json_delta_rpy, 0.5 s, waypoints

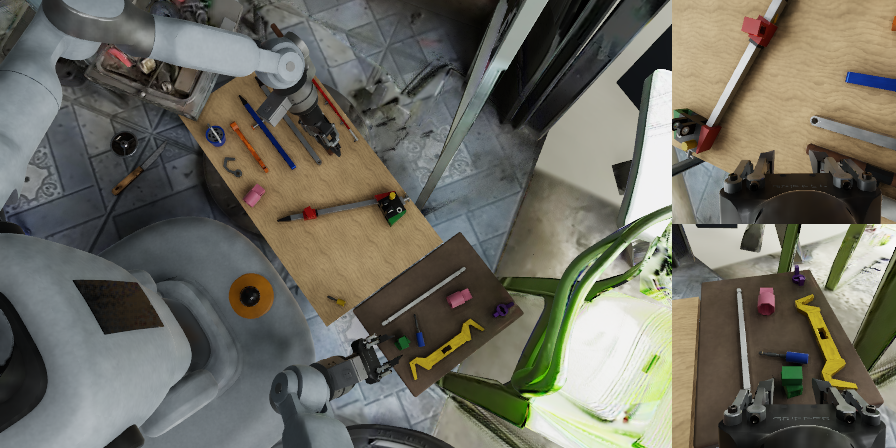R 380 -269 212, 69 -16 -71, -22 -98 1, 41. L 533 179 208, 13 -42 -90, -20 88 -44, 39. Camera 279 -181 1424, 13 17 -98, 81 -58 0

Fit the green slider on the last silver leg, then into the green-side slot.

{"right": {"position": {"x": 0.3, "y": -0.2, "z": 0.4}, "rotation": {"roll": 0.0, "pitch": 0.0, "yaw": 0.1}, "grip": 0.42}, "left": {"position": {"x": -14.7, "y": 51.4, "z": -1.4}, "rotation": {"roll": 3.4, "pitch": 13.4, "yaw": 31.3}, "grip": 0.39}}
